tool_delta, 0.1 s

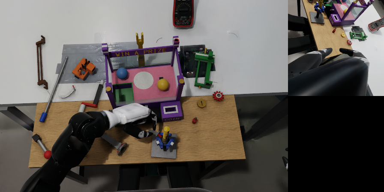R 325 660 131, -63 58 52, 32 -42 85, 16, tips -6 91 167, -6 133 176, -16 97 119, -34 98 119, -51 98 109. L 8 792 225, 58 72 -40, 56 1 83, 8, tips -13 100 168, -14 138 175, 1 103 122, 22 107 121, 38 110 118. Camera 872, -3 92 40, 100 3 0

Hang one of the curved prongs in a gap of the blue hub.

R500500500500500500505t500501500i500499500r500500500 L500500503500500500492t500500500i500500500
